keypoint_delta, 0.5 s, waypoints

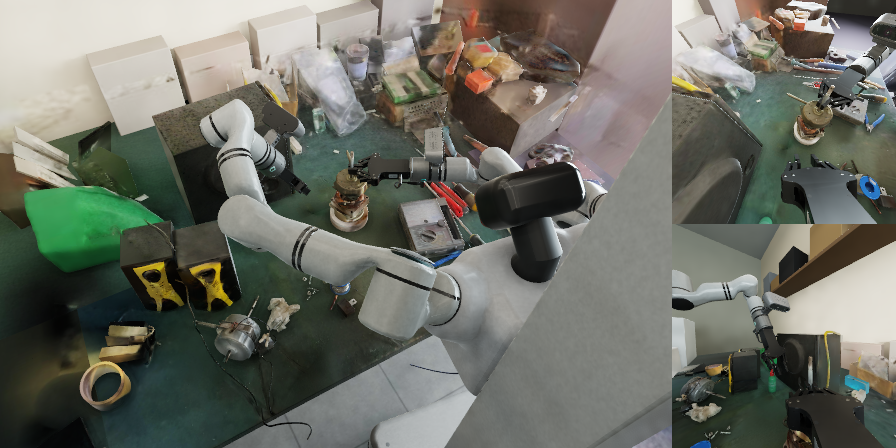R 42 840 837, -99 9 9, 9 0 100, 6. L -80 852 792, 36 87 35, 69 0 -72, 27. Camera 1015, 0 78 62, 100 0 0

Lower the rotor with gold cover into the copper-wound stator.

R500521501501498504499498492 L500501499503499497497499504
